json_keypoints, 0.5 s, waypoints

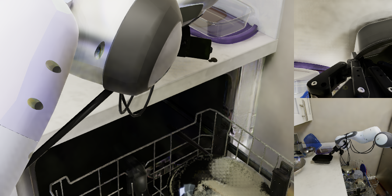R 713 476 49, 17 70 -70, -87 44 23, 5. Camera 52 -270 568, 54 61 -57, 75 -66 0
{"arm": {"points": [692.9, 392.2, 132.0, 723.8, 470.6, 45.6, 702.0, 481.7, 51.5]}}

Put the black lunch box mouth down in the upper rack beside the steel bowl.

{"arm": {"points": [688.3, 386.4, 167.8, 714.4, 466.8, 82.0, 697.3, 475.9, 87.7]}}
